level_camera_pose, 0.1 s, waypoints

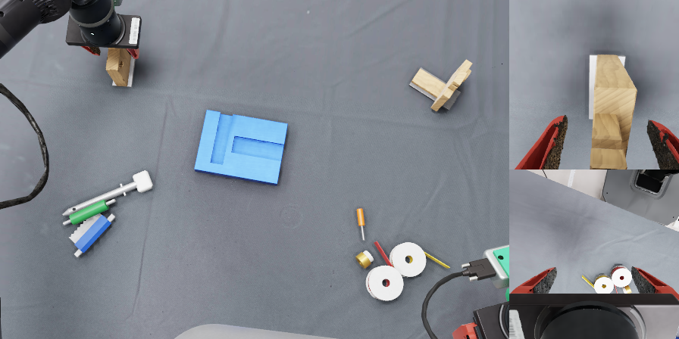R 305 727 -40, -2 99 -10, -97 -4 -23, 98. L -229 854 390, 0 100 -1, 100 0 -6, 57. Camera 921, 0 97 22, 100 0 0
R576682240498599490403496477098 L443714348500600499600500494057

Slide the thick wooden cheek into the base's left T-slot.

L443716348500600500600500493056
